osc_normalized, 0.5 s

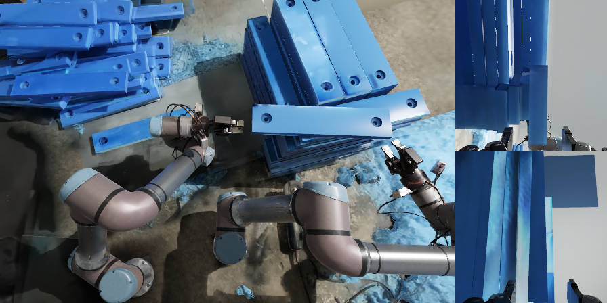R 168 -845 361, 99 12 -5, 5 -1 100, 59. L 389 -370 353, -31 -95 0, 0 0 100, 56. Camera 58 -217 1265, 27 -8 -96, -30 -95 0

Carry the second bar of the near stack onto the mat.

[0.002, 0.001, -0.013, -0.011, -0.051, 0.010, -0.32, 0.000, 0.000, 0.000, 0.000, 0.000, 0.000, -0.27]
